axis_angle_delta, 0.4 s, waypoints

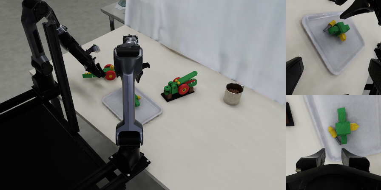R 284 -16 93, 5 0 -100, -93 36 -4, 34. L 199 120 104, 19 -83 -53, -57 -53 62, 100. Camera -424 -796 967, 52 52 -68, 71 -70 0

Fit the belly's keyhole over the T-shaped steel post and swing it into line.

right position: -3.1 0.3 -2.0; rotation: -0.12 0.21 0.97 10.0; gripper: 3.3
left position: -1.1 0.0 0.0; rotation: -0.76 0.14 -0.64 1.4
